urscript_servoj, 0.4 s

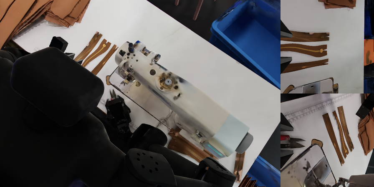R joints -38 -48 109 -121 -40 5 -35, 187 28 15, 43 71 -56, 85 -52 0, 35. L joints 63 59 -1 -150 54 14 51, 214 239 93, 68 0 -73, 0 -100 0, 36. Camera 49 -217 1093, 21 16 -97, 62 -79 0
servoj([-0.6623, -0.8297, 1.9082, -2.1084, -0.7037, 0.0903, -0.6098]) # right
rq_move(172) # right
servoj([1.0999, 1.0289, -0.0203, -2.6144, 0.9456, 0.2410, 0.8842]) # left
rq_move(170) # left

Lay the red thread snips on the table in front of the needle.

servoj([-0.6669, -0.8307, 1.9090, -2.1116, -0.7027, 0.0901, -0.6117]) # right
rq_move(166) # right
rq_move(169) # left
